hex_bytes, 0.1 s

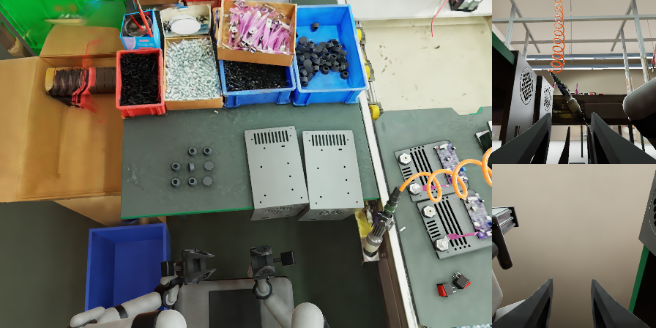R 107 1058 62, 0 -100 0, -14 0 99, 33. L -49 1048 54, 70 -70 9, 13 1 -99, 35. Base. Camera 907, 5 94 32, 100 -5 0

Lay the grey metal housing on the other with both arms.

8008007A6800800800A137C18017C18008008009BD800800800
